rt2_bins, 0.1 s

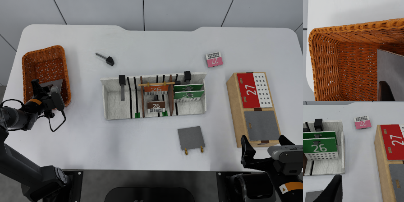R 113 -309 292, 87 2 -48, 1 -100 -1, 100. L 351 398 82, 77 -3 -64, -63 -18 -75, 34. Camera -5 3 877, 37 -1 -93, 0 -100 1

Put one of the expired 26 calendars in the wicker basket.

0 128 128 128 128 128 128 0 126 128 130 131 140 134 166
